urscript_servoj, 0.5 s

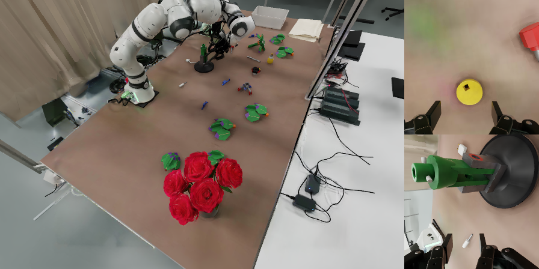R joints 22 51 38 -79 -5 76 -54, 266 -91 143, -66 -39 -64, 59 27 -76, 42. L joints -106 16 51 -143 154 209 65, 142 257 64, 0 -1 -100, 99 -14 0, 72. Camera 859 -1159 866, -32 51 -80, 86 50 -3
servoj([0.3886, 0.8907, 0.6685, -1.3798, -0.0951, 1.3286, -0.9348]) # right
rq_move(133) # right
servoj([-1.8582, 0.2730, 0.8833, -2.4979, 2.6909, 3.6395, 1.1408]) # left
rq_move(46) # left

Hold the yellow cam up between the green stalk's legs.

rq_move(132) # right
servoj([-1.6916, 0.3510, 0.7407, -2.5189, 2.5408, 3.5457, 1.3116]) # left
rq_move(47) # left
